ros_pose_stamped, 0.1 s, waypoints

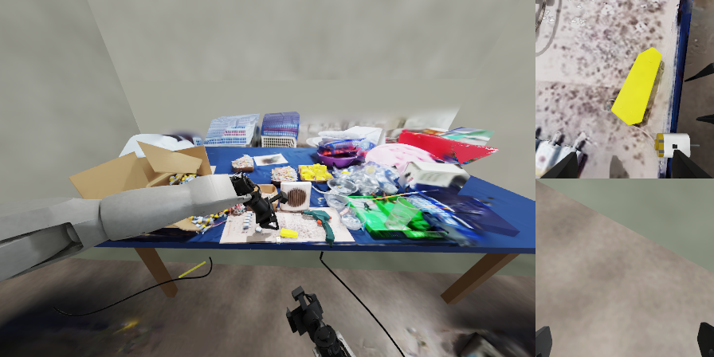R 444 -60 -243, 73 24 -63, 43 -89 15, 89. L 589 38 75, 8 -54 -84, -99 -13 -1, 57. Base. Camera 148 61 520, 87 1 -48, 1 -100 0
right_pose: {position: {x: 0.4437, y: -0.0596, z: -0.2431}, orientation: {x: -0.874, y: -0.230, z: -0.426, w: 0.028}}
right_gripper: {position: 0.0895}
left_pose: {position: {x: 0.5889, y: 0.0378, z: 0.0745}, orientation: {x: 0.721, y: -0.632, z: 0.218, w: 0.183}}
left_gripper: {position: 0.0572}
base: {forward: 0.0000, left: 0.0000, turn_left: 0.000}

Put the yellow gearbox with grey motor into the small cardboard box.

right_pose: {position: {x: 0.4438, y: -0.0595, z: -0.2430}, orientation: {x: -0.875, y: -0.227, z: -0.427, w: 0.027}}
right_gripper: {position: 0.0893}
left_pose: {position: {x: 0.5941, y: 0.0236, z: 0.0840}, orientation: {x: 0.682, y: -0.677, z: 0.206, w: 0.184}}
left_gripper: {position: 0.0577}
base: {forward: -0.0001, left: 0.0000, turn_left: 0.001}
